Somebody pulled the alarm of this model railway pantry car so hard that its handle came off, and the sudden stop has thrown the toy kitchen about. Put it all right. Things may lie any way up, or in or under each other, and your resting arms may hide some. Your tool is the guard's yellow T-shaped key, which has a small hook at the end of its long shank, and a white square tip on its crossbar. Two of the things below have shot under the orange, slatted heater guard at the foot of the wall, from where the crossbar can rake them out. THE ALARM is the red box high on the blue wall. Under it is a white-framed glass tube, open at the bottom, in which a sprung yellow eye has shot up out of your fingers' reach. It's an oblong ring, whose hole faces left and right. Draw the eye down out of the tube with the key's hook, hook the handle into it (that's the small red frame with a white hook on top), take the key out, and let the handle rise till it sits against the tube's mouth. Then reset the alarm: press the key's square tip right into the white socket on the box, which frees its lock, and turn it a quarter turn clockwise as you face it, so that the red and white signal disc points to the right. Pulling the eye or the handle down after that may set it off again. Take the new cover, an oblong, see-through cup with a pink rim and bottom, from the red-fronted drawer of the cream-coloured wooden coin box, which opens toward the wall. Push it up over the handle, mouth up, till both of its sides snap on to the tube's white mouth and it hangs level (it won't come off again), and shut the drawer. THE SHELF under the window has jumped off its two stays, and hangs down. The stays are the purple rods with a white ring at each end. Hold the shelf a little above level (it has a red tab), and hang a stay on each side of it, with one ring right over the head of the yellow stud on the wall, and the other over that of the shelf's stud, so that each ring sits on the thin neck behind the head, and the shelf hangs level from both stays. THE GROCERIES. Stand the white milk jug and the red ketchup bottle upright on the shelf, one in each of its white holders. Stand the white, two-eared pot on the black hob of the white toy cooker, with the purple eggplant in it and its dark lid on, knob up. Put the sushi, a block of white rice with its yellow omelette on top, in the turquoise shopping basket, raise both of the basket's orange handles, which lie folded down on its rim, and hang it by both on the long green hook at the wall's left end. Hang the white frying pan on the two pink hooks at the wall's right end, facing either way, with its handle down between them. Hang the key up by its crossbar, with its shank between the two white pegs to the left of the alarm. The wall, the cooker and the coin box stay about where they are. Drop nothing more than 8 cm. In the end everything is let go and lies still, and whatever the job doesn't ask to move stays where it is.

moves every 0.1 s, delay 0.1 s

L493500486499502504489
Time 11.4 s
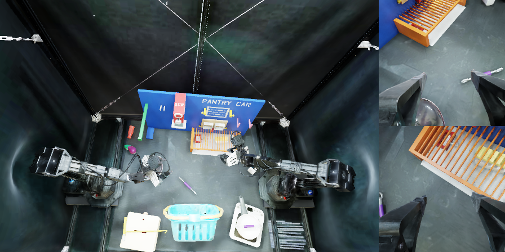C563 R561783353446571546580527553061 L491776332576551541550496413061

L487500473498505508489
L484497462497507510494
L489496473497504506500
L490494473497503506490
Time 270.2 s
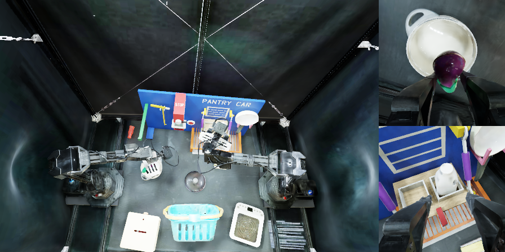C563 R554754372537552577590499457047 L465791333495600501543503410031

L509501511501496497490
L509501510501496498490
L508499508501497498490
L507497506501499498490
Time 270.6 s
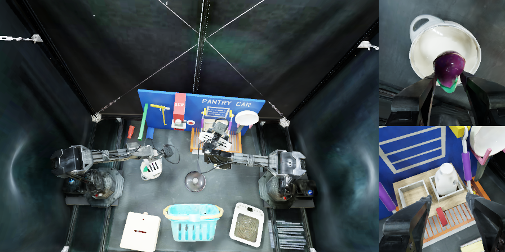C563 R554754372537552577590499457047 L466793335495600500546503411031

L506496505
L506496505
L506496505
L506496505
L504497503
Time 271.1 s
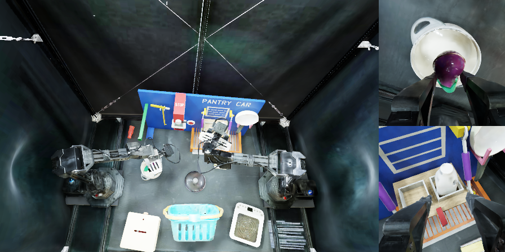C563 R554754372537552577590499457047 L467792336496600501547503412031

L502498502
hold
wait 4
L500510501
L501520502
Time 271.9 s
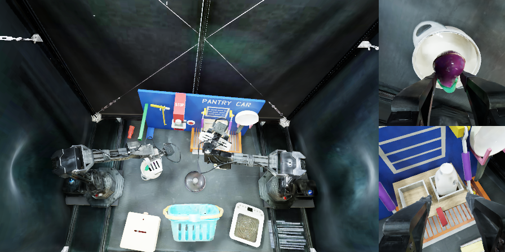C563 R554754372537552577590499457047 L468792337498600502547503412030

L500526502
L497527501
L496523500
L495519500
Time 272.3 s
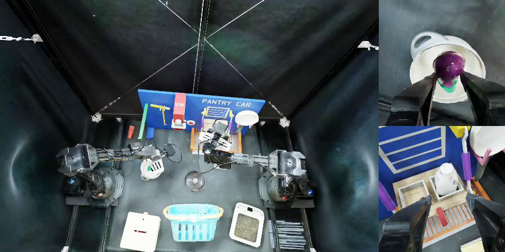C563 R554754372537552577590499457047 L469799338498600502547503412030

L494516499
L494515499
L494513499
L494512498
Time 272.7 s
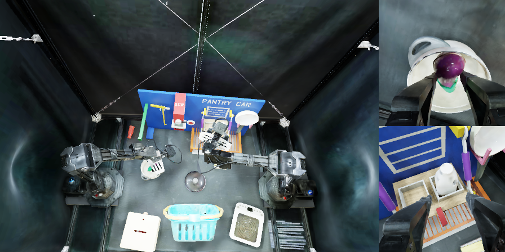C563 R554754372537552577590499457047 L470804339498600502547503412030

L494512498
L494513498
L494509498
L494506497
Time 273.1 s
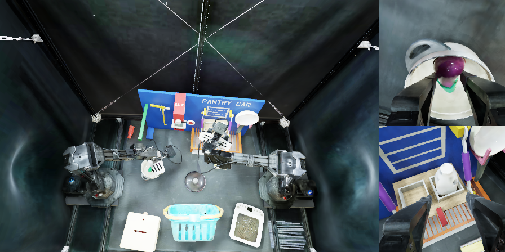C563 R554754372537552577590499457047 L470806339498600502547503412030

L493505497
L493505497500500502514
L494504497500500501508
L494504497499500501506
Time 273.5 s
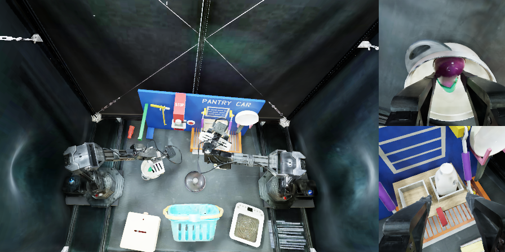C563 R554754372537552577590499457047 L469807339498600502547503412039

L495503497
L498501498
hold
hold
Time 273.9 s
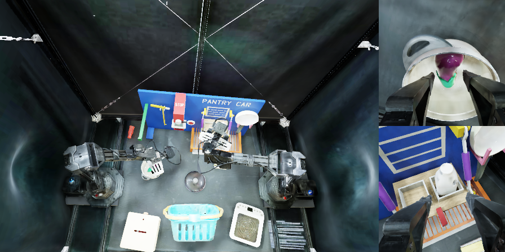C563 R554754372537552577590499457047 L468807338497600502547503412039

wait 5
R489505490496502505495 L500489500
R479511480491504509495 L500479500
R476512479490504510500 L501477501
R473515476489504510494 L504473502
R471517475488504511494 L505471502
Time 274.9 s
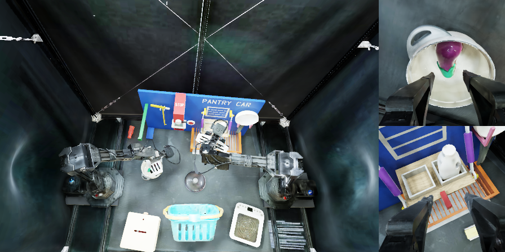C563 R548757365534563569588504453040 L467801337496600501547503412039

R474516478490504509500 L505474502
R473516477489504510494 L502472500
R470517474488505511494 L500468497501501497500
R474514478490504510500 L501471496502501497500
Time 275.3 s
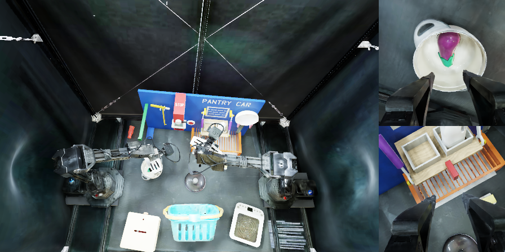C563 R539762357529576558584508447032 L466792337497600501547502412039

R474514479490503510494 L496474488503502494500
R473514479489504510495 L489475480503504492500
R473514479489504510500 L484477477503504492500
R473515480489504510500 L481480475503503492500
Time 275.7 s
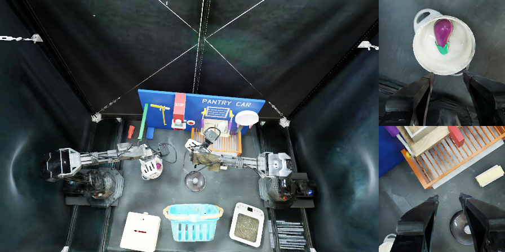C563 R533765351523584548581511442028 L463784333504600504545502411039

R471515480488504511500 L480481474503503492500
R472514481489504511500 L481482476503504493500
R469516481487505512500 L488489486501503496500
R466518479486505513500 L495497494
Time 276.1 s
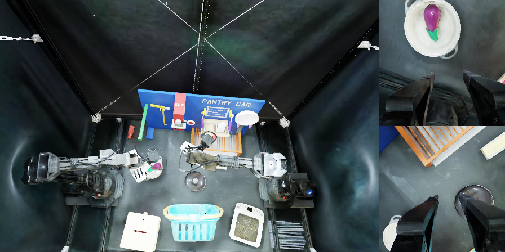C563 R524770344514592535576512437028 L457777324515599507541500409039

R474513485489504510500
R474514488489505511500 L501502500
R469515488486506513500 L501502500
R476512492489505510500 L501502500
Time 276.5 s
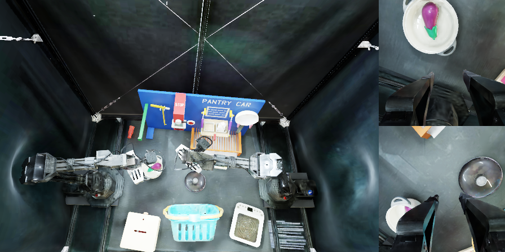C563 R513776336502598519570512430028 L456776324516598507540500408039

R474513492489505511500
R468515490487506513500
R462518489484507515500
R461518490483507516500
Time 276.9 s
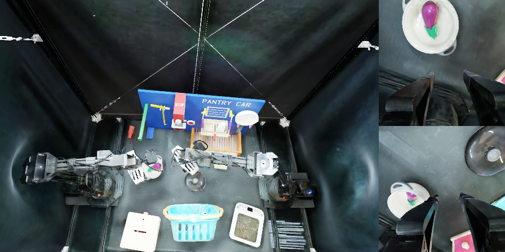C563 R504781332489599504564511424028 L456777324515599507541500409039

R461517492483507516500
R461517493483508516500
R474511496488506511500
R476510497489505510500
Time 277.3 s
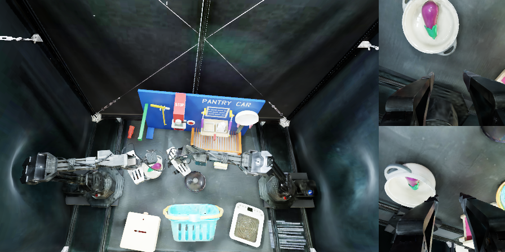C563 R493786329473596490557507418028 L456777324515599507541500409039

R477510498489505510500
R477512498489504510500
R485509500492503506500
R488508501494503505500
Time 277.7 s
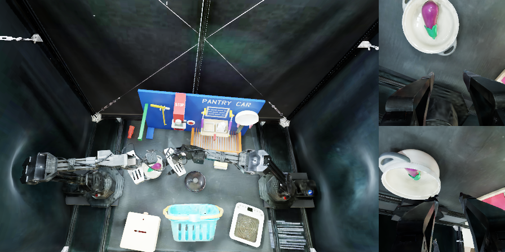C563 R485789327462590480552503415028 L456777324515599506541500409039

R488507500494503505500
R487506500494503506500
R490507501494503505500
R491506502495502504500
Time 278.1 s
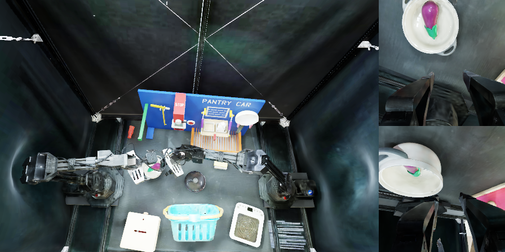C563 R482791326456587476550501414028 L456777324515599507541500409039

R492506503495502503500
R491506501495502503500
R490504502495502504500
R492500503497502504500
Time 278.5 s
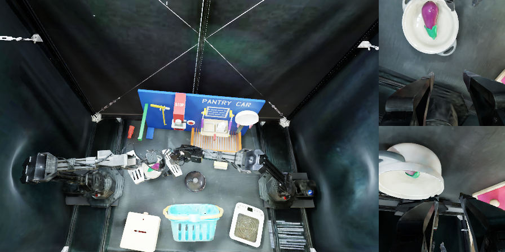C563 R480793326454585473549499413028 L456776324515599507541500409039

R494497504498502503500
R496498503
R497499503
R497499503
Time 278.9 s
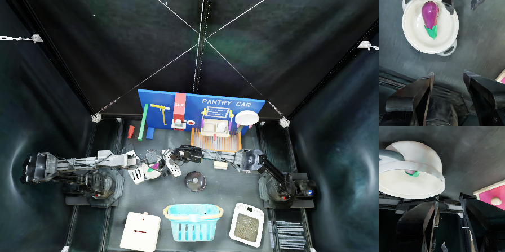C563 R479793326453584472549498413028 L456776324515599507541500409039

R497499503
R498498504
R498498502
R498499502
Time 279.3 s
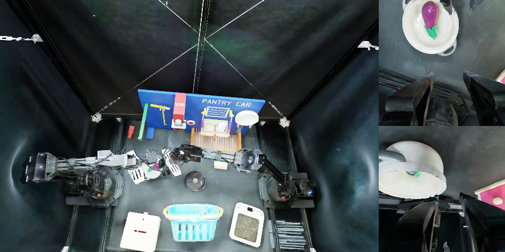C563 R479793327452583472548498412028 L456776324515599507541500409039

hold
hold
hold
hold
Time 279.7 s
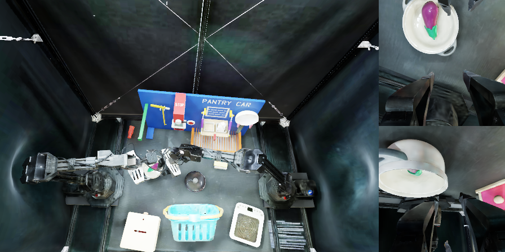C563 R478793327451583472548498412028 L456776324515599507541500409039

R494509498
R490516497
R488519496
R490513495
R491511494
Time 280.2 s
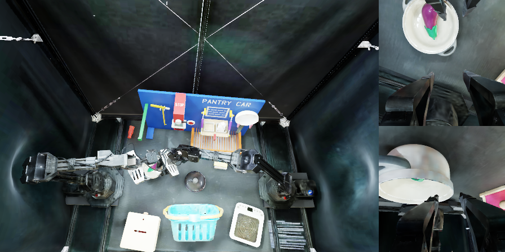C563 R476798328451583472547498412028 L456776324515599507541500409039

R492509492
R494509491
R494508491
R495507492
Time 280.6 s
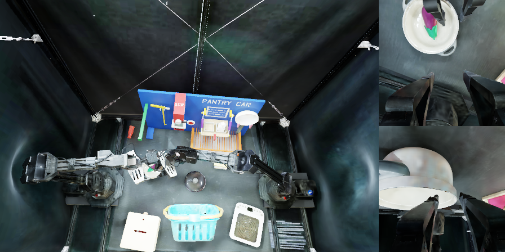C563 R473802327451583472547498412028 L456776324515599507541500409039

R496505493
R496503493
R495504493
R496504493
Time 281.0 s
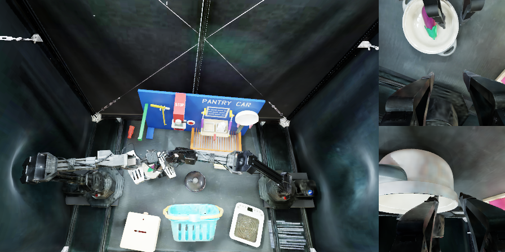C563 R472804326451583472547498412028 L456776324515599507541500409039

R497503493
R498500493
R499500494
R499499494
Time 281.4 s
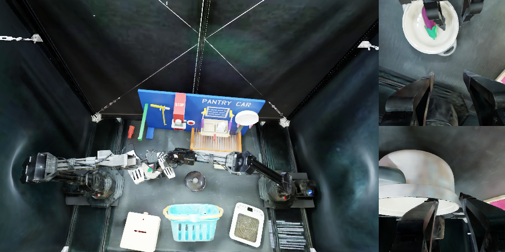C563 R471804326451583472547498412028 L456776324515599507541500409039

R499499494500500500473
R500500495499500500473
R500499497500500500487
hold
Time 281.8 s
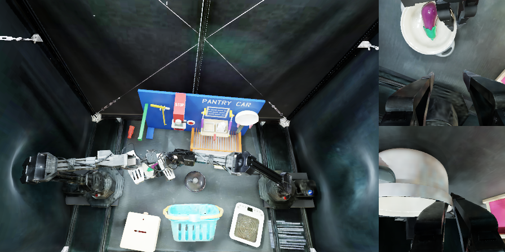C563 R471804325451583472548498412002 L456776324515599507541500409039

hold
hold
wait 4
R502485500
R504470501500499500499
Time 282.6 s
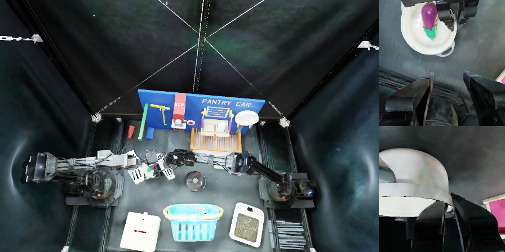C563 R471804325452583472547498412002 L456776324515599507541500409039

R504456501
R501460503
R504456505500497503499
R509454508500496503499
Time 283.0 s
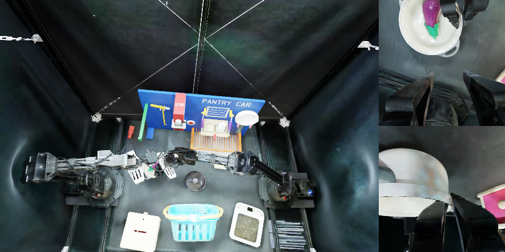C563 R474797323455584470549496413002 L456776324515599507541500409039

R513447511501495503499
R509458512501498504499
R513460509501497504499
R520462507501494503499
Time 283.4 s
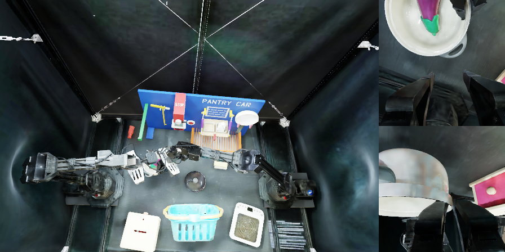C563 R478784325455583468553496415002 L456776324515599507541500409039

R525459505500493502499
R518468506500496502499
R521473503500495501499 L498502506502505502500
R527474500501493501499 L495504511503510503500
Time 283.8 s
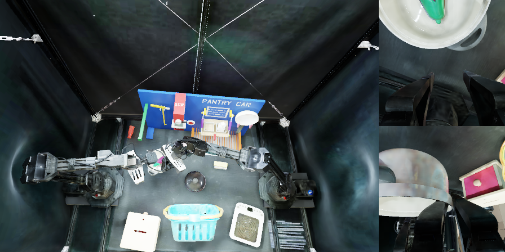C563 R485775325457583465559496419002 L456776324515599507540500408039

R533470497500491502499 L493505515503512504500
R524476499500494502499 L493505512502508504500
R525479500500494501499 L492506512502508504505
R530481497500492501499 L491508513503511505505
